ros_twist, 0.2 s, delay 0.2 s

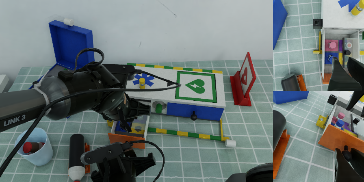R 278 73 41, 89 -1 -46, 15 -94 30, 18. L 348 74 94, 42 -9 -90, -18 -98 2, 21. Camera 10 22 557, 66 3 -75, 0 -100 -4

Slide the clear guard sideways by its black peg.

right_twist: {linear: {x: 0.000, y: 0.000, z: 0.000}, angular: {x: 0.00, y: 0.00, z: 0.00}}
right_gripper: {position: 0.000}
left_twist: {linear: {x: 0.018, y: -0.025, z: -0.022}, angular: {x: 0.01, y: 0.00, z: 0.00}}
left_gripper: {position: 0.021}
